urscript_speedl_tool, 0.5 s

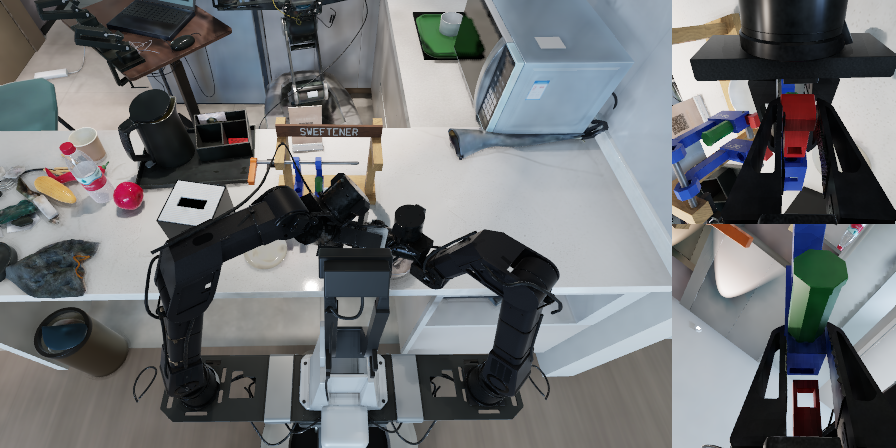R -5 691 443, -94 10 31, -21 55 -81, 21. L 29 655 407, 34 83 45, -22 53 -82, 18. Camera 904, 1 84 55, 100 -1 0

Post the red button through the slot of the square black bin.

speedl(in_tool([0.000, 0.000, 0.000, 0.00, 0.00, 0.00]), a=5) # right
rq_move(255) # right
speedl(in_tool([-0.071, -0.007, -0.053, 0.18, 0.06, -0.38]), a=5) # left
rq_move(227) # left
